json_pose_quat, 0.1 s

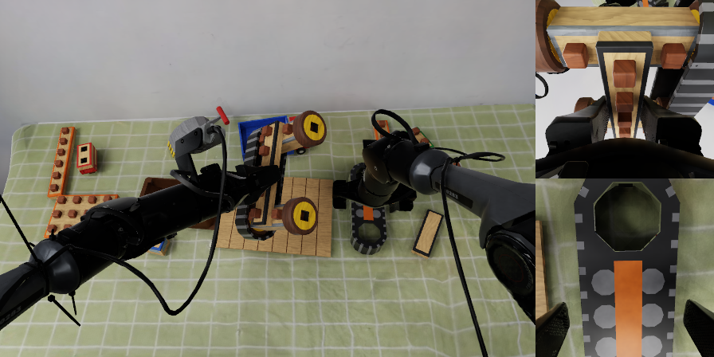R 383 -157 29, 16 -2 -99, -7 -100 1, 89. L 332 30 221, 55 -75 -36, 33 59 -74, 31. Camera 13 -3 711, 54 5 -84, 1 -100 -5
{"right": {"position": [0.383, -0.157, 0.029], "rotation": [0.008, 0.996, -0.032, 0.080], "gripper": 0.089}, "left": {"position": [0.332, 0.030, 0.221], "rotation": [0.342, 0.010, 0.823, -0.453], "gripper": 0.031}}

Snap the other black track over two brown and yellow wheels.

{"right": {"position": [0.384, -0.158, 0.020], "rotation": [0.003, 0.996, -0.036, 0.086]}, "left": {"rotation": [0.343, 0.010, 0.823, -0.453], "gripper": 0.018}}
